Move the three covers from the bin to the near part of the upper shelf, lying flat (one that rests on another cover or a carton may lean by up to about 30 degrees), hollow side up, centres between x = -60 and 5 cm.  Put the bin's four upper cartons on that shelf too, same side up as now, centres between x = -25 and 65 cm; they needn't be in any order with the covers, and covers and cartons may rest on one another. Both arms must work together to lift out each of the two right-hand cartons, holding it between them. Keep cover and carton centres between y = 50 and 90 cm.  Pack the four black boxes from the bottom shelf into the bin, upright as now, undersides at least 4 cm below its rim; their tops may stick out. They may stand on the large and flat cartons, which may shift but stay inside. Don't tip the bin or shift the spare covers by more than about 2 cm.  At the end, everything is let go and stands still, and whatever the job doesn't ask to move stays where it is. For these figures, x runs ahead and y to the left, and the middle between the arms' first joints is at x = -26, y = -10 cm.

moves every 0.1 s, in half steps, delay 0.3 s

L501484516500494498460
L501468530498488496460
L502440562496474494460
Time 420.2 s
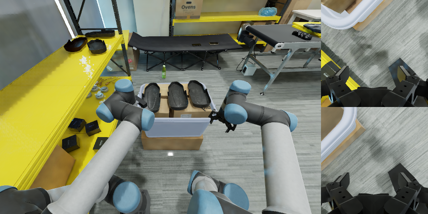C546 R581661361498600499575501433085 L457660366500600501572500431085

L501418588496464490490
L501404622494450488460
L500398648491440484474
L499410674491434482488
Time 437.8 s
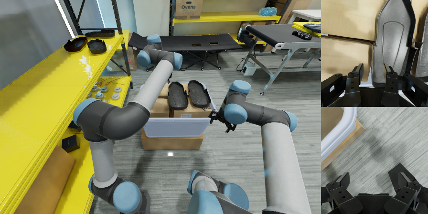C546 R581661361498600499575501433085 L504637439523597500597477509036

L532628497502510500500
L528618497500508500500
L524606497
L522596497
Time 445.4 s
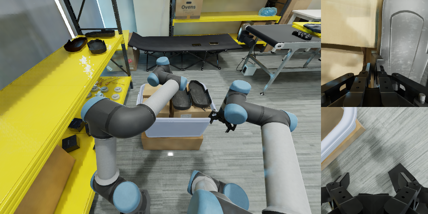C546 R581661361498600499575501433085 L517668439523597501597477507008

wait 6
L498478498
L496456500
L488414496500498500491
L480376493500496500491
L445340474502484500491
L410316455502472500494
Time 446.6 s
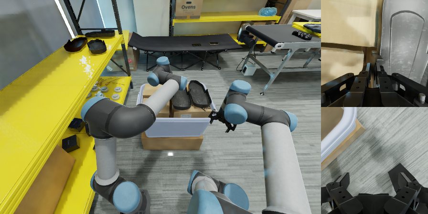C546 R581661361498600499575501433085 L517667439523597500597477507008

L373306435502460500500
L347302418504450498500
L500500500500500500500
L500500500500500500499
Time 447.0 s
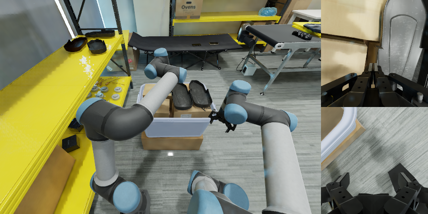C546 R581661361498600499575501433085 L513654437522598500597478510001

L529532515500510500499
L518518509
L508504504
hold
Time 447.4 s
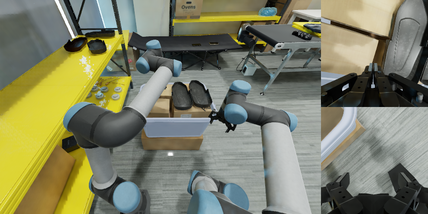C546 R581661361498600499575501433085 L503641432522598502595478521001

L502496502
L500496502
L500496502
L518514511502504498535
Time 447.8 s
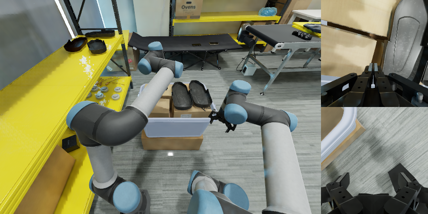C546 R581661361498600499575501433085 L505644433521598501596479519001

L537534521502510498535
L557560530502516498535
L572582537502522498535
L569592531502520500526
L561596526502516500512
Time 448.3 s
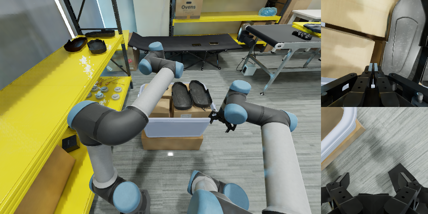C546 R581661361498600499575501433085 L507645434522597502596478517006

L547594516502510500500
L534592511
L526590505
L522588501
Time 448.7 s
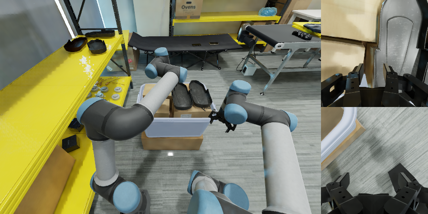C546 R581661361498600499575501433085 L515655438523597501597477509036

L516568499498500502464
L510548500498500502464
L504530500498500502464
L502516500
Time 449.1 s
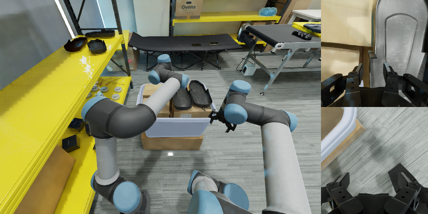C546 R581661361498600499575501433085 L519664439523597501597477507036

L500510498500500500473
L500506498500500500487
L498506498500500500491
L498504498500500500491
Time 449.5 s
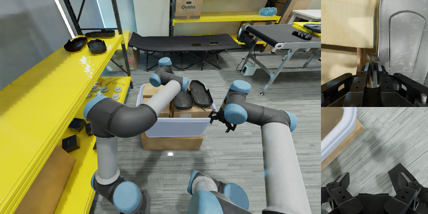C546 R581661361498600499575501433085 L520669440523597501597477507011

L498502498500500500491
hold
hold
hold
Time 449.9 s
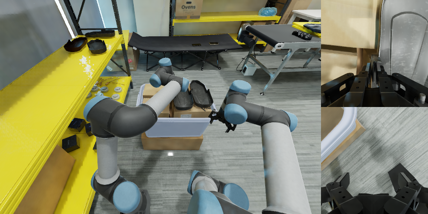C546 R581661361498600499575501433085 L520670440523597501597477507009

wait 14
L498496498
L498494498
L498488498
L498484498
L498478498
L498472498
L498464498
L500458500
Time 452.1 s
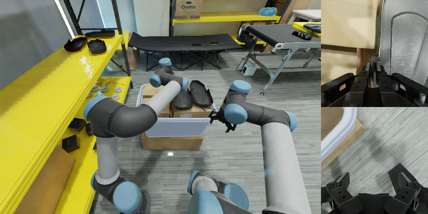C546 R581661361498600499575501433085 L520670440523597501597477507009

L500452500
L500448500
L500456500
L500464500
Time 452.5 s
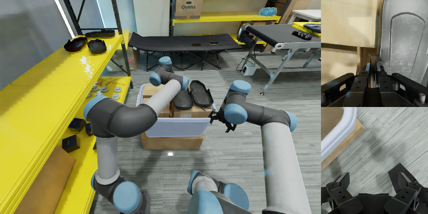C546 R581661361498600499575501433085 L520667439523597500597477507009

L498472500
L498478500
L498484500
L498488500
